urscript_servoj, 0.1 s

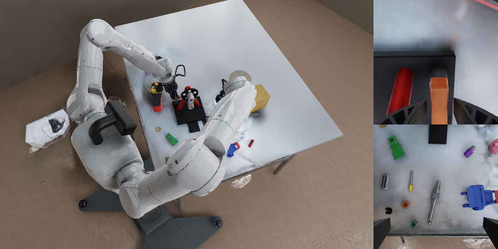R joints 64 -70 -65 -93 90 38 65, 391 -122 334, -5 21 -98, 94 -32 -12, 89. L joints -40 -46 70 -105 54 -32 -10, 438 261 88, 23 -9 -97, 38 92 0, 35. Camera -6 -449 1199, 30 41 -86, 81 -59 0
servoj([1.1239, -1.2229, -1.1423, -1.6295, 1.5690, 0.6599, 1.1288]) # right
rq_move(2) # right
servoj([-0.6997, -0.8003, 1.2293, -1.8270, 0.9398, -0.5654, -0.1679]) # left
rq_move(157) # left

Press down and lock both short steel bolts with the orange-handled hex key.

servoj([-0.6863, -0.8046, 1.2274, -1.8213, 0.9402, -0.5585, -0.1686]) # left
rq_move(154) # left
